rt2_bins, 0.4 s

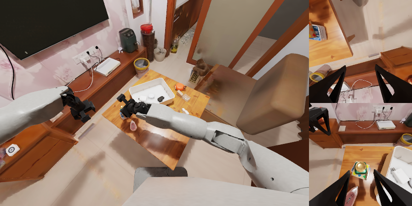R 520 261 144, 44 65 -62, 83 -55 1, 61. L 472 493 140, 1 0 -100, -62 78 -1, 76. Base. Head 0 57. Camera 160 62 753, 54 0 -84, -1 -100 0

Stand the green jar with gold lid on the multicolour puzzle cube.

0 122 60 141 127 130 127 19 128 128 128 128 128 128 36 128 128 128 128 128
